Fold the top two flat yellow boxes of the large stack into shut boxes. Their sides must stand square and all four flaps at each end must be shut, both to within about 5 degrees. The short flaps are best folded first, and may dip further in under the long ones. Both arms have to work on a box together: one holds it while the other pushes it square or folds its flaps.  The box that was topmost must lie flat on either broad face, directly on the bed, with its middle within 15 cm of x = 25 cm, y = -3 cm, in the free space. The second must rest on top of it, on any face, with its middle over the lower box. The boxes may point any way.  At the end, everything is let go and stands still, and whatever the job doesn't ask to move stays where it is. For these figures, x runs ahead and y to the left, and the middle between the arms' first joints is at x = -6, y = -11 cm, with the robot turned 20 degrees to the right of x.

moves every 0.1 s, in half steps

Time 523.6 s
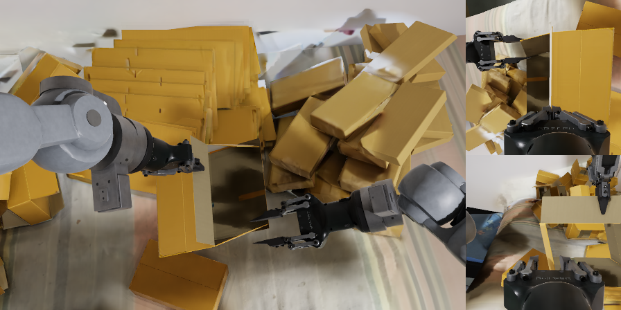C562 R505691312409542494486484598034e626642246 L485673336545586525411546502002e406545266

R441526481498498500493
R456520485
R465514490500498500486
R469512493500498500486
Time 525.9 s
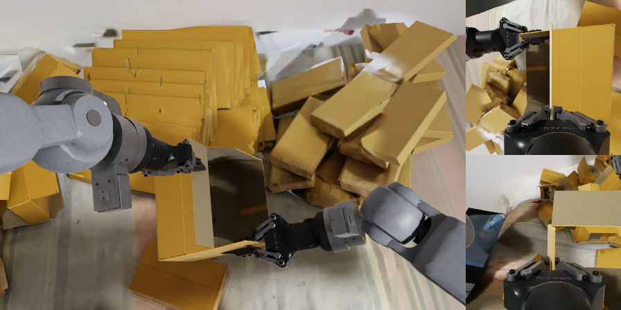C562 R493697306409542493485484598003e623647249 L485673336545586525411546502014e406545265

R502500504 L499488472500500500519
R503500508 L497478442500500500505
R503500508 L498476426
R501500506 L498490452
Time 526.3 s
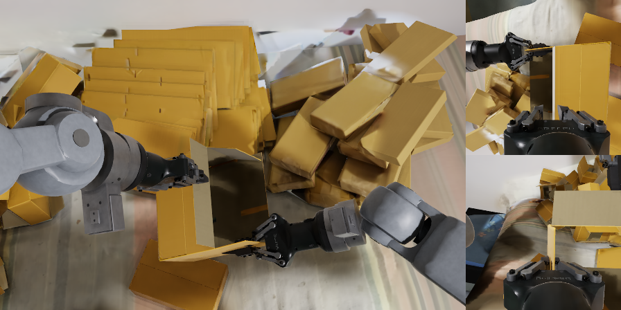C562 R493697306409542493485484598003e623648249 L485669327545585526411546502026e404543256

L506502451
L513504436e486500469
L517506420e486502463
L513506442
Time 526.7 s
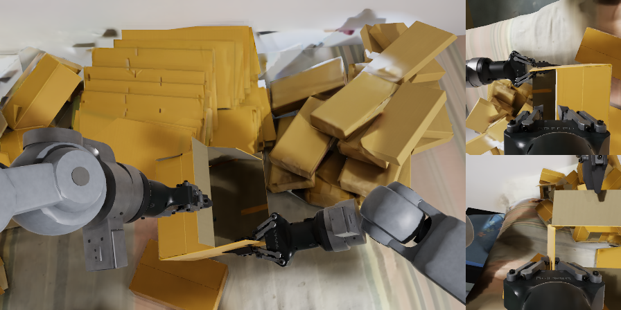C562 R493697306409542493485484598003e623648250 L487669316545585526411546502026e401544250

L533502458498502484500
L556498465498500468500
L539502467497502478500
L532516484495502476500
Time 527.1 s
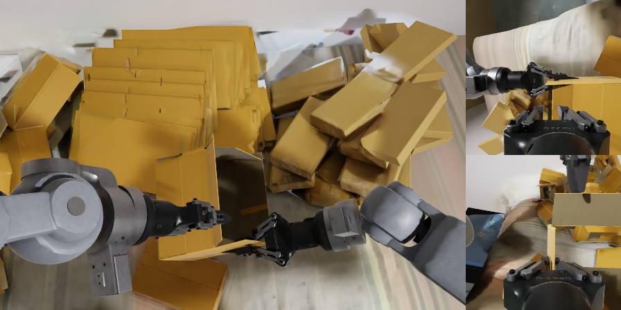C562 R493697306409542493485484598003e623648250 L496668312559577525420561502026e396548254

L545522505498500466500
L532532502496498462500
L520530498495500460500e437586582
R502494498496500504498 L485502506494500464500e425572515
